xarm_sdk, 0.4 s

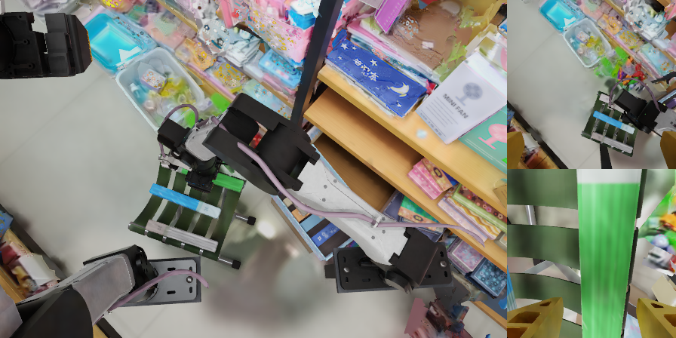R 262 132 -213, 1 5 -100, 93 -36 -1, 48. L 275 277 326, 52 1 -85, 0 -100 -1, 93. Camera -2 27 704, 28 -2 -96, -6 -100 0
right.set_servo_cartesian([261.8, 132.3, -213.3, -179.5, -3.0, 68.7])
right.set_gripper_position(435)
left.set_servo_cartesian([275.4, 276.7, 326.0, -179.2, -31.3, -0.3])
left.set_gripper_position(845)

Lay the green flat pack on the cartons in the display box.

right.set_servo_cartesian([264.6, 129.2, -223.0, -179.4, -2.9, 68.1])
right.set_gripper_position(431)
left.set_servo_cartesian([275.5, 276.7, 326.1, -179.1, -31.3, -0.3])
left.set_gripper_position(850)
